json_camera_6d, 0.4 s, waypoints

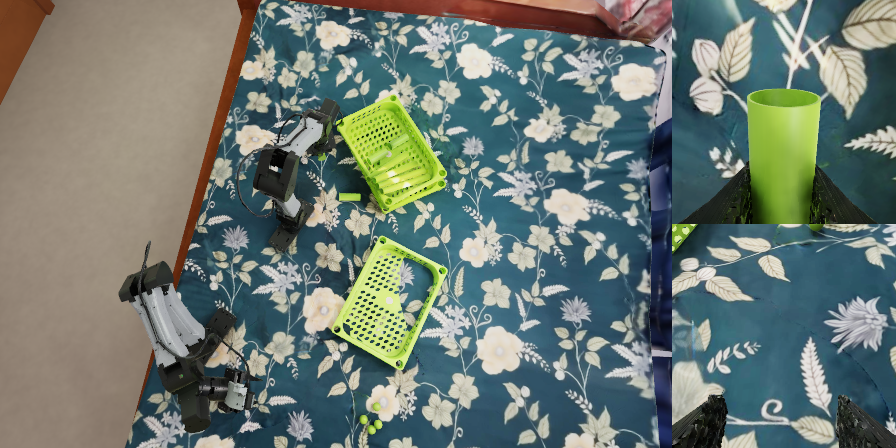R -224 466 1020, 76 30 58, -14 94 -30, 55. L -57 -264 1305, -2 12 99, 97 -24 5, 26. Camera 1265, 0 -29 -96
{"right": {"position": [-0.224, 0.466, 1.020], "rotation": [0.633, -0.147, -0.760, -0.144, 0.942, -0.302], "gripper": 0.055}, "left": {"position": [-0.057, -0.264, 1.305], "rotation": [-0.240, -0.964, 0.115, 0.970, -0.235, 0.054], "gripper": 0.026}}

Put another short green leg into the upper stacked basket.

{"right": {"position": [-0.225, 0.466, 1.020], "rotation": [0.634, -0.147, -0.759, -0.143, 0.943, -0.302], "gripper": 0.055}, "left": {"position": [0.007, -0.296, 1.226], "rotation": [0.143, -0.987, 0.078, 0.989, 0.140, -0.043], "gripper": 0.000}}
